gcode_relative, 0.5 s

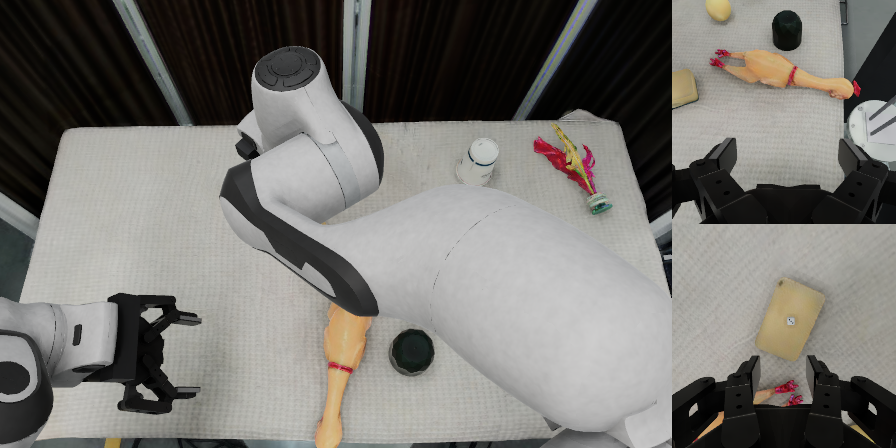R 553 124 161, 0 0 -100, 85 -53 0, 40. L 288 233 199, 14 -60 -79, -97 -23 0, 85. Camera 216 24 886, 39 6 -92, 14 -99 0

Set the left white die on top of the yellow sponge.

T1 G91 G1 X-0.2 Y0.0 Z-0.8 A0.0 B0.0 C0.0 S39.7
T2 G91 G1 X0.0 Y0.0 Z0.0 A0.0 B0.0 C0.0 S85.0
